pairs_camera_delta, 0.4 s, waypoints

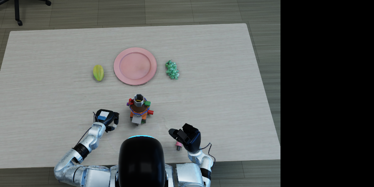R 127 157 880, -94 -20 27, -15 -46 -87, 24, tips -52 67 119, -50 97 126, -62 41 42. L -129 156 1040, 23 50 83, 47 -81 36, 15, tips 5 77 130, 5 96 127, 45 43 58. Camera 1082, -1 -38 -92

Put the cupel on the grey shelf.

R: position x=+0 y=+0 z=+0 grip=+7 thumb thumb_x=+0 thumb_y=+0 thumb_z=+0 index index_x=+0 index_y=-1 index_z=+0 middle middle_x=+0 middle_y=+0 middle_z=+0 | L: position x=-2 y=-4 z=-2 rotation rx=+0.8 ry=+0.0 rz=-0.3 grip=-15 index index_x=+0 index_y=+0 index_z=+0 middle middle_x=+0 middle_y=+0 middle_z=+0
